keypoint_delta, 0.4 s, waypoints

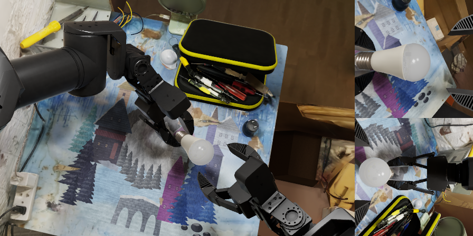R 76 835 128, -54 62 57, 73 0 68, 78. L 9 913 197, 41 78 -46, -74 0 -67, 31. Camera 1000, 0 97 25, 100 0 0

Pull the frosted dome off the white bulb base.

R490514509504500504498499497 L499500501524499523477499480
